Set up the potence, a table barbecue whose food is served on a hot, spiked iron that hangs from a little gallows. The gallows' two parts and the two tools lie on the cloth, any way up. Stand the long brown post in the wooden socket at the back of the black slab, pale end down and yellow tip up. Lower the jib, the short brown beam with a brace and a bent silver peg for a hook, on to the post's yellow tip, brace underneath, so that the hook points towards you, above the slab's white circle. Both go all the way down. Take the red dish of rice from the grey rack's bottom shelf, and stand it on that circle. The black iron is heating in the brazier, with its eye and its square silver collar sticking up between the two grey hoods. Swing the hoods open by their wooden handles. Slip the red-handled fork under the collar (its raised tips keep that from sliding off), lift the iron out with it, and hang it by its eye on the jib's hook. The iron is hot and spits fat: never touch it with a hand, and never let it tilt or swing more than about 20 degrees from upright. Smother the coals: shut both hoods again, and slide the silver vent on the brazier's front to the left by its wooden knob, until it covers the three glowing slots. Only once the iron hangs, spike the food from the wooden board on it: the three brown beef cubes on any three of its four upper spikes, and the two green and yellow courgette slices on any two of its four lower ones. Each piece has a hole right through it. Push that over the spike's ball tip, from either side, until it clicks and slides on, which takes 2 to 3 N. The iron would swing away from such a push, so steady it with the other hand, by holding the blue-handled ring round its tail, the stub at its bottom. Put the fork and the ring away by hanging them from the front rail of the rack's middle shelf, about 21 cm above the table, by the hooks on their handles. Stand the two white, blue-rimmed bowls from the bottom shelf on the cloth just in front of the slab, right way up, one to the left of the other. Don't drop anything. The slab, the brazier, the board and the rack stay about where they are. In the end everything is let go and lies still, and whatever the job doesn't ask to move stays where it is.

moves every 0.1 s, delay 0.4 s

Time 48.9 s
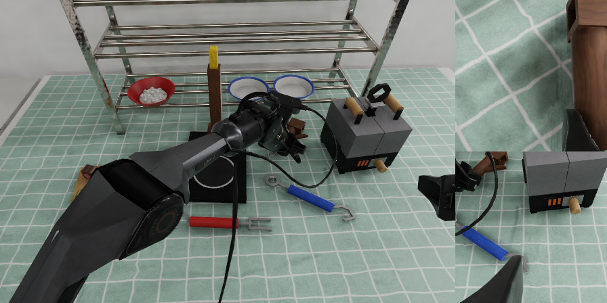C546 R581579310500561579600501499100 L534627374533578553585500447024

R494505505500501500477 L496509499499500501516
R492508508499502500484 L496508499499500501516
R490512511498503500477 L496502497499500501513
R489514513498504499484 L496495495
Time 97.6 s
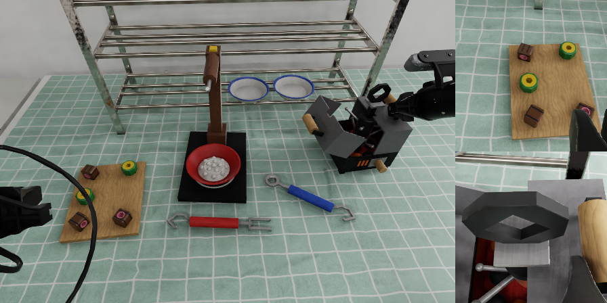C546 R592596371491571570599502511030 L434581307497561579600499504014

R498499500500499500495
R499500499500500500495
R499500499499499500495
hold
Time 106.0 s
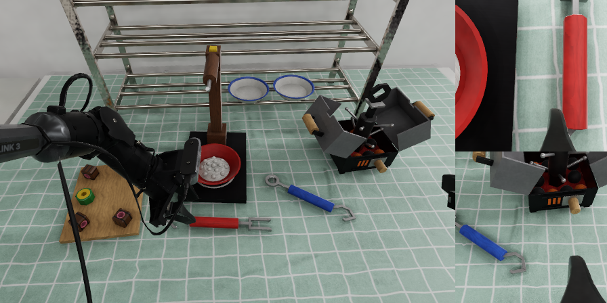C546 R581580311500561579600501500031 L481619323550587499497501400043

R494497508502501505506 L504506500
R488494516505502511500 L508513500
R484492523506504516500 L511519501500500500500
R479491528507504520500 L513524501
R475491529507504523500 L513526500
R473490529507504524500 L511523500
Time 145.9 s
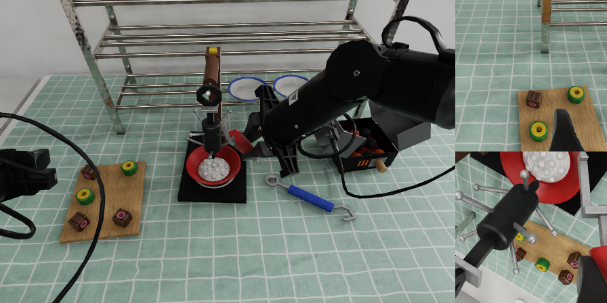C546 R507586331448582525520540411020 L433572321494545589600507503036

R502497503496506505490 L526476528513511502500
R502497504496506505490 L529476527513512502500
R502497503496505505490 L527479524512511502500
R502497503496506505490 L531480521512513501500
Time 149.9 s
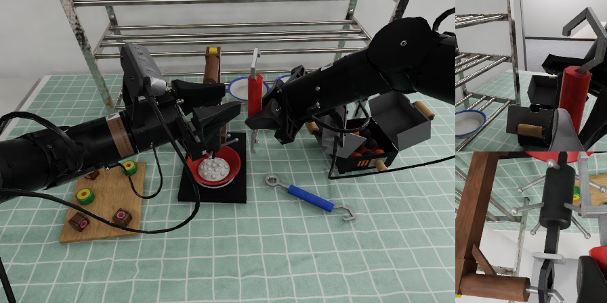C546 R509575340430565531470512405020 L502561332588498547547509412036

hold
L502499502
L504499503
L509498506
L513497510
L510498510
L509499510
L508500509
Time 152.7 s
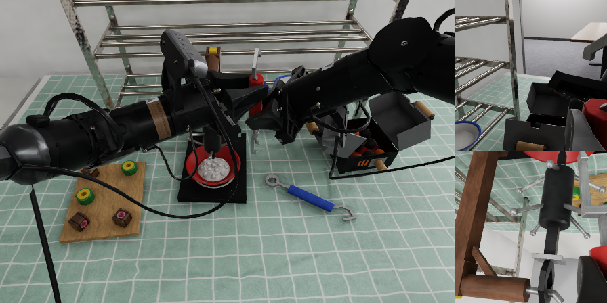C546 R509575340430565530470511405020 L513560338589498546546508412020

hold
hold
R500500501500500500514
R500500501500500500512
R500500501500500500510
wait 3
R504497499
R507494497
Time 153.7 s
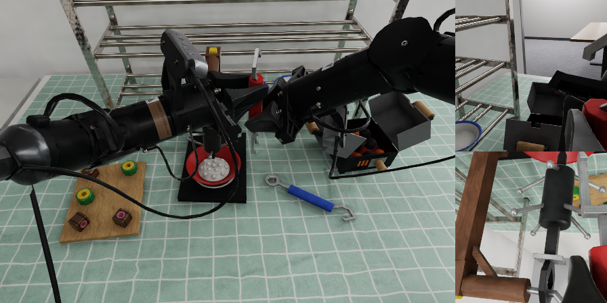C546 R509575340430565530469511405031 L513560338589498546546508412020

R515487493
R522480489501499499500
R527481487505498496500
R528485487508496494500
R528493489512494490500
R528500490515492487500 L499501499500499501490
R529503491517491484500 L491503493500497503490
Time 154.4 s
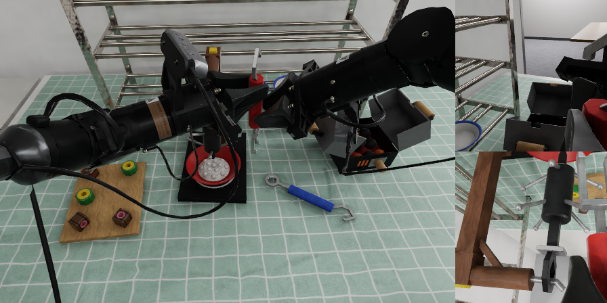C546 R514570338430564531469512406031 L513560338589498546546508412020

R529504492518491483500 L483505487500495505490
R527503493517492484500 L474508481499492507490
R525502495516492486500 L469512478499490509490
R522502496514493487500 L469514478499490509490
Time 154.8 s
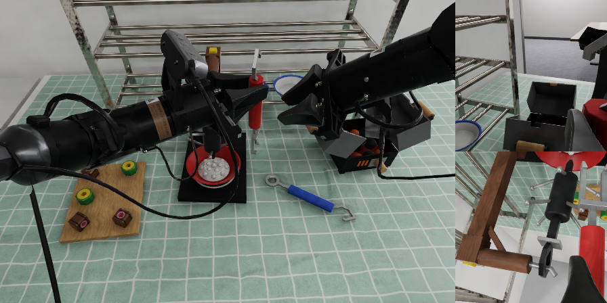C546 R522568335434567535478528407031 L513560337588499547547508412020

R521502496513493487500 L468518482499489510490
R521502495513494487500 L466522485498488510490
R520502495513494487500 L467523488498488509490
R521502495513494487500 L467525500497487509490
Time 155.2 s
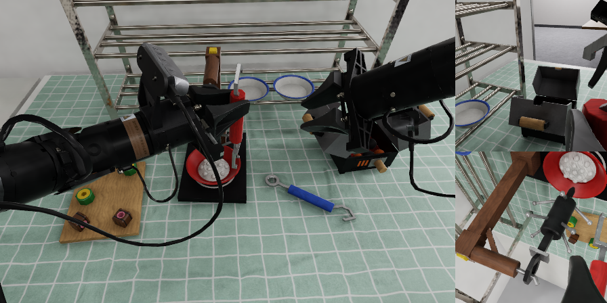C546 R530569332441569541491545411031 L504563330584506554554510416020

R522502495513493486500 L468526511496486508490
R520502496512494487500 L471523515496487507490
R520502495512493487500 L475520523496488505490
R520502495512493486500 L477518531496489503490
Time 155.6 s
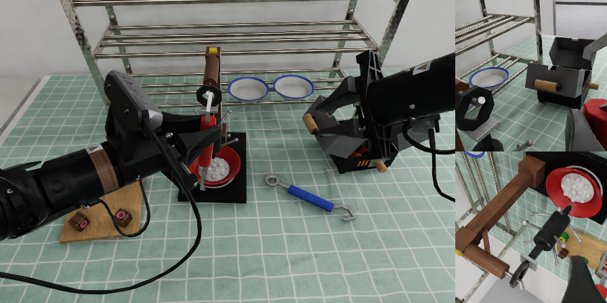C546 R535570330446571545503555417031 L493570325576515564562514423020

R520502495512493486500 L479518536495489502490
R520502495512493486500 L481516540496490501490
R520502495511494486500 L483513542496491501490
R519502495511494486500 L483512543497491500490
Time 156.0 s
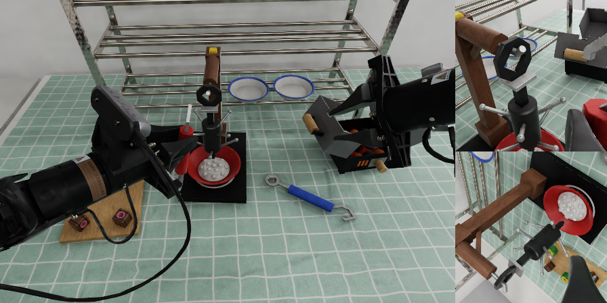C546 R541571329451572549516563424031 L485577331566523572570515431020

R519502495511493485500 L484511544497492499490
R520502495511493485500 L484510544498492498490
R519502494511493485500 L484509544498492498490
R519502494511493485500 L486505544499493496490
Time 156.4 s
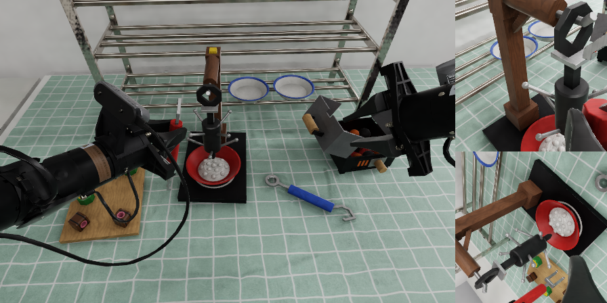C546 R546572327457572554530568433031 L479583343558528576577513437020

R519502494510493484500 L487502545500494495490
R519502494510493484500 L488501545500494495490
R519503494510493484500 L489498545500495493490
R519503494510493484500 L490496546500495492490
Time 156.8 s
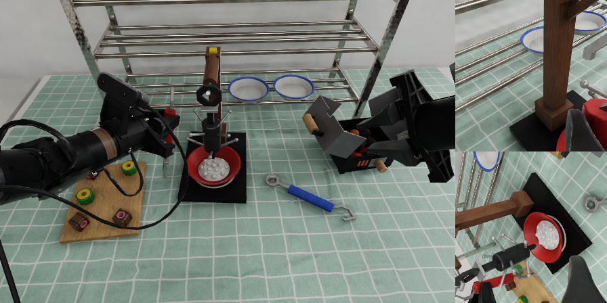C546 R552573324463572558544569442031 L474587357552530580582510443020

R518502495509493485500 L490495545501495491490
R513501497507495489500 L494496530501497494490
R512501497506496490500 L496496526501498494490
R511501497506496490500 L496495525501498494490
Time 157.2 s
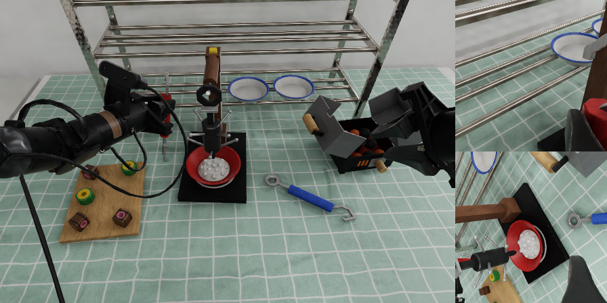C546 R557574322469572562558566452031 L470588371548527583586505449020

R511501497506496489500 L495494526501498494490
R510501497506496490500 L496495522501499495490
R509501498505497492500 L497496518501499495490
R508500498504497493500 L498496514501500496490
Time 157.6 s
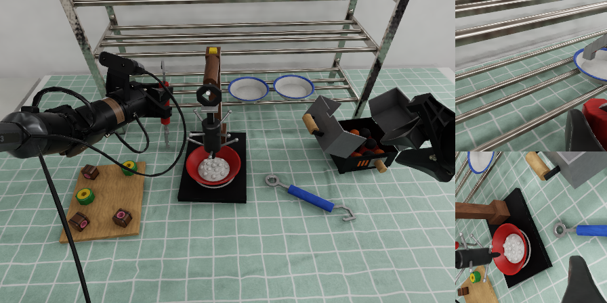C546 R560575321472572564566562459031 L469588381547524585587500452020

R507500499504498494500 L499497512501500497490
R507500499504498494500 L499496511
R506500499503498494500 L499496511501500498490
R506500499503498494500 L498497510
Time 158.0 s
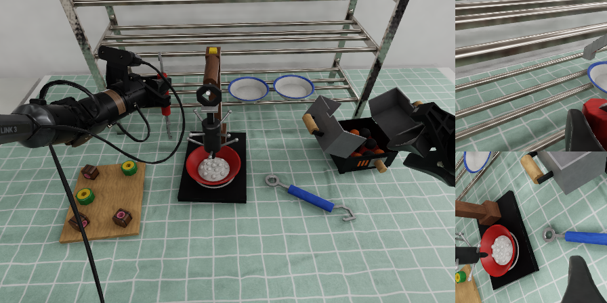C546 R563575320475571566572559463031 L467588387546522586588496453020

R506500499503498495500 L498498510501500498490
R505500499503498495500 L499498507
R504500499503499496500 L500497504
R503499500502499497500 L501496503
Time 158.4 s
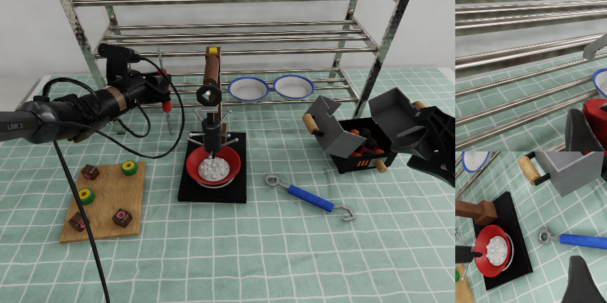C546 R564576320477571566574557465031 L467587390546520586588494454020

R503499500502499498500 L501496502
R502499500 L501496502
R502499500 L501497502
L500497502
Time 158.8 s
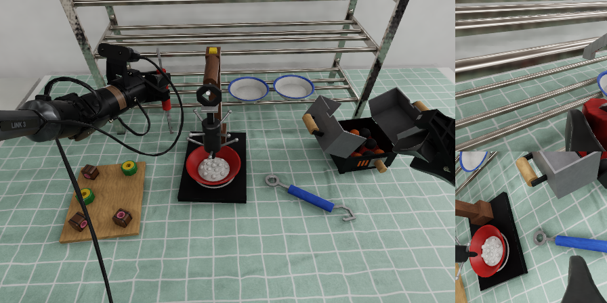C546 R565576319478571567576556466031 L466588392546520586589493454020

hold
hold
hold
hold
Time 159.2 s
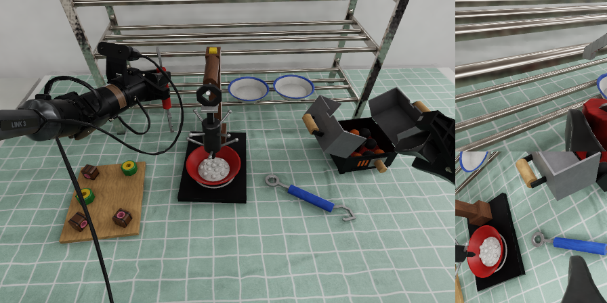C546 R565576319478570568577555468031 L467587392547519586588493454020

R498501502500500498500 L499500502
R496502505500499496500 L498500504
R492506510500497490500 L497501510
R490509516499495485500 L496502515
R488511521499494481500 L495504518
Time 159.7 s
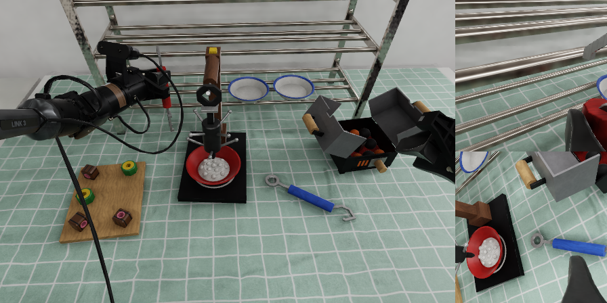C546 R565575320479570568578555468031 L466587392547519586588493454020

R488511523500493479500 L493505519
R487511523501493478500 L493508516
R487511524501493477500 L494511513
R487510524501494477500 L496513508
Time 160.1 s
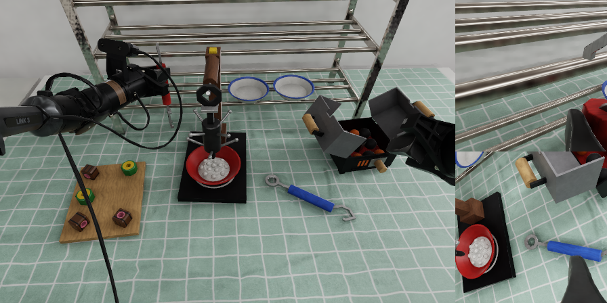C546 R563578323485573567586544472031 L466587397548518586588493453020

R488511523500494477500 L497513505
R489512522500494477500 L498510502
R489512522499494477500 L498506501
R489512522500495477500 L499502500
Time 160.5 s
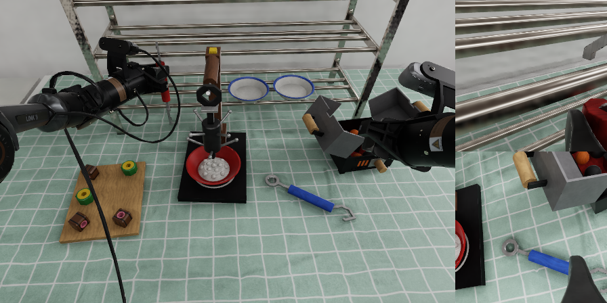C546 R558582330497575566596521481031 L464590401548519586588493453020

R489511522500495476500
R489511522500495476500
R489510522500494476500
R489510522501494476500 L499501500500499499516
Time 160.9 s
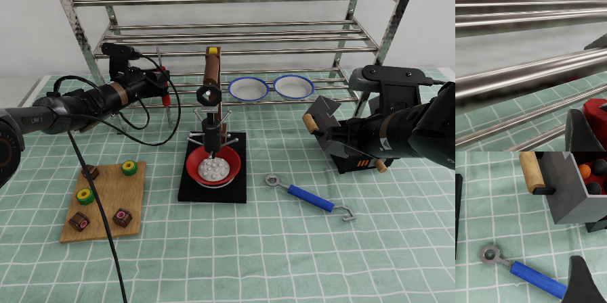C546 R554586337509575566599497489031 L464592402548519586588493453020

R489510522501494476500 L499501500500499499516
R489510522501494475500 L497500495500499500513
R490509522501494476500 L495501491
R494505515501496482500 L495500492
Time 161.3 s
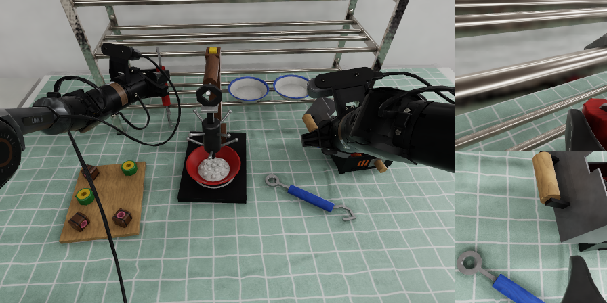C546 R550590345521571567596474498031 L464592402547519586588493453021

R495502512501497486500 L493495489
R496501510501498488500 L492492487
R496501509501499489500 L492492486
R497501507501499490500 L493493488
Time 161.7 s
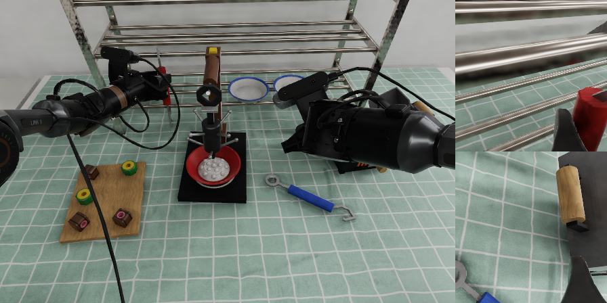C546 R546593351531565569588452506031 L463594400547520586588492454034

R498501506501499491500 L494494490
R499500505502500493500 L496495493
R499500505502500494500 L496495493
R499499504502500494500 L496495493
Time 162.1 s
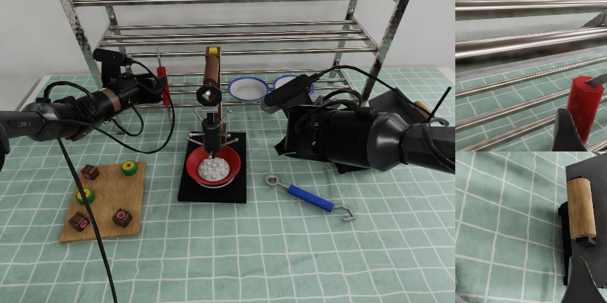C546 R544594354535562570582444508031 L461592396547519586588492454034

R498499505501500494500 L495495492
R498499504501500494500 L496495493
R499499503501500495500 L497496495
R500498501501501496500 L499496497
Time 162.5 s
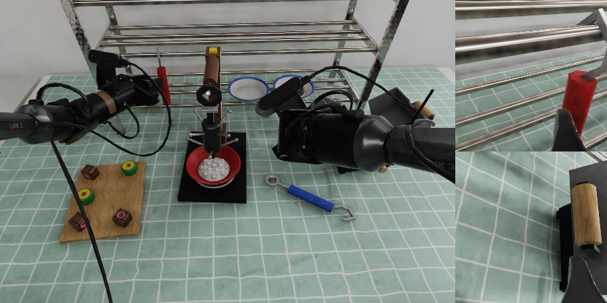C546 R544595355537560571579440510031 L460592394547519586588492454034

R501497501502501497500 L499496498
R501497501502501498500 L499496499
R501498501 L499496499
L499497499
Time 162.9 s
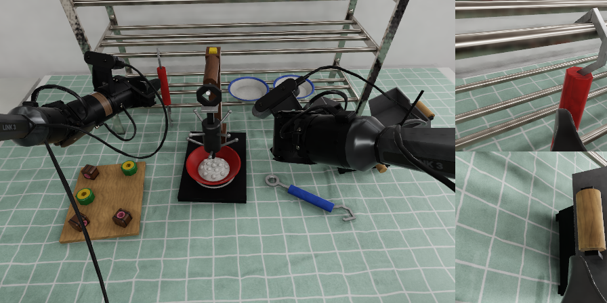C546 R543596356538559571577438511031 L459592392547519586588492454034

L499497499
hold
hold
hold
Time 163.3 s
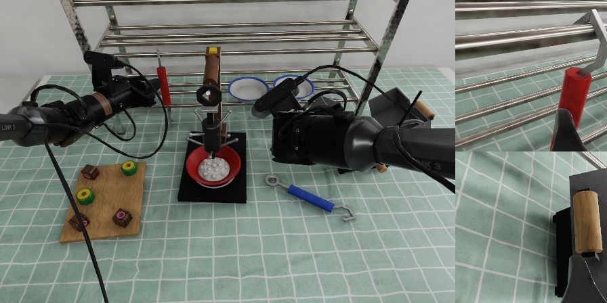C546 R543595356539558571576436510031 L459591392547519586588493454034

hold
hold
R501502502 L496495499500498501500
R503504504 L492489498501495502500
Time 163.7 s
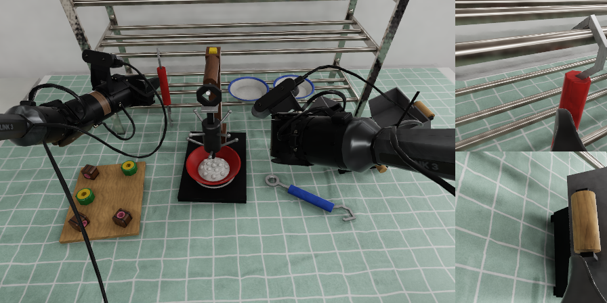C546 R543595357540557572576436509031 L458590392546519587589493454034

R505507508 L484479494501490504500
R504509511500500500500 L476473491501486505500
R505509512 L477474490501487505500
R505509512 L476476486500486505500
R504508512 L475478482499486506500
R504509512 L473478479498485506500
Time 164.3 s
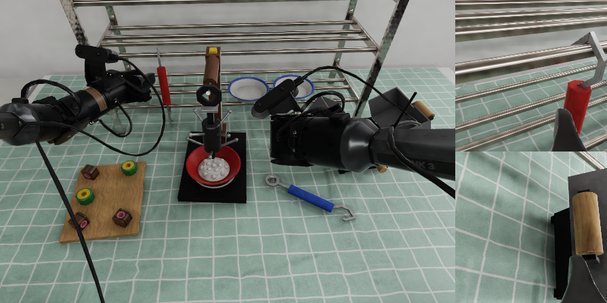C546 R544596358540557572576435509031 L454584390539518590592496461034

R504508511 L473479475497485505500
R504507509 L475482471496486504500
R504505509 L476485468495486504500
R503503506 L485492478496491502500
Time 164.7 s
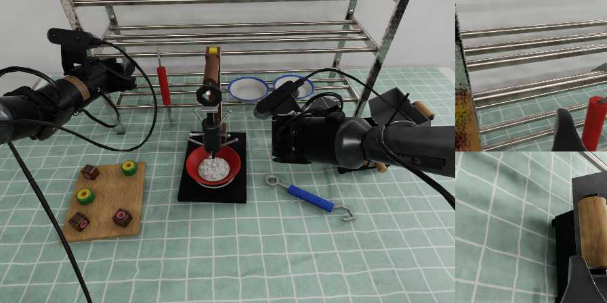C546 R546599361541557571575435509031 L446575385523519595597502476034

R502503505 L488495476495492502500
R501502504 L489497470493493501500
R501503504 L486497462492492502500
R501502503 L491498473494494501500
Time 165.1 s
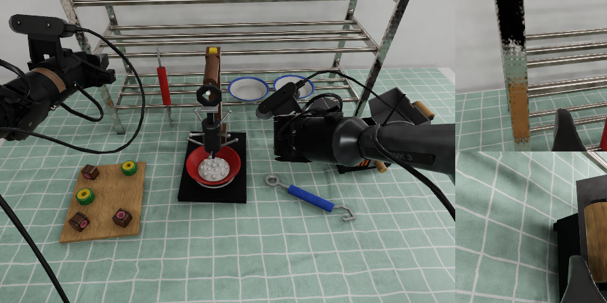C546 R547601363541557571575435509031 L437567376508522597599506491034

R501501503 L492502472494494501500
R501501502 L492504468493494500500
R501501502 L491505460491494500500
R501501502 L495504471493496500500
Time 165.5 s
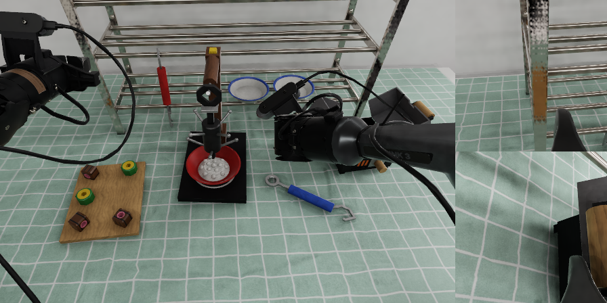C546 R547602364541557571576435509031 L433565365500527596600507499034

R501501501500501500495 L496507471493496500500
R500500500500501500495 L496509467492496500500
R500500500500501500495 L494511459491495499500
R501500499500501500495 L496509470493496499500
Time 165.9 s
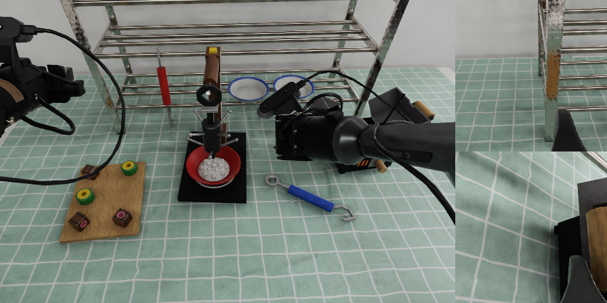C546 R547602364540557572576436509031 L430564354493533594600507505034

R502499499499500501495 L498511470493498498500
R503498499499500502495 L500514467492499498500
R504497499499500504495 L501517460491499499500
R503497499499500503500 L500514471492499499500
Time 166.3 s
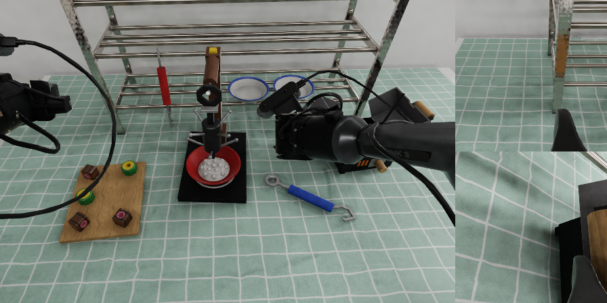C546 R547602365540557572576436509024 L428566343489540591599506510034

R506494499498500506500 L502516472492499498500
R509491500498500509500 L505517469491501498500
R512488500498500511500 L507521462490502497500
R511490500498500508500 L507517472492502498500
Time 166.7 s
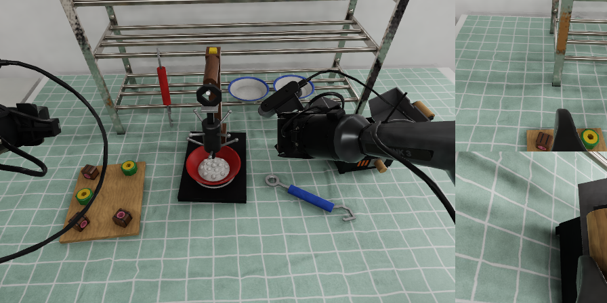C546 R547602365539559571578438509020 L428569331488546588599505511034

R512491500498500510500 L509518472492503498500
R514491500498499512500 L511520470492504497500
R516490500498499514500 L513521467491505497500
R520490501497499516500 L513520471492505497500
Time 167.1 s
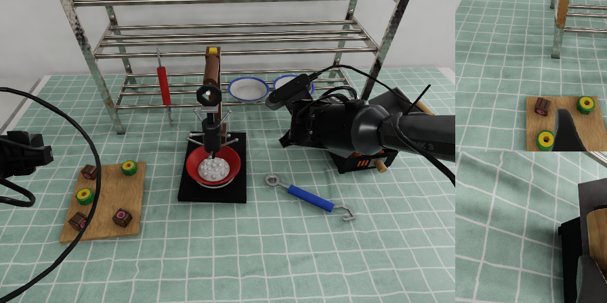C546 R550600365533564570583446510020 L430574321490553584599503510034

R522491501497499519500 L511518476493505497500
R524493501496500520500 L508512485495504499500
R523495501497500520500 L505507493497503500500
R516498500497500514500 L502504497
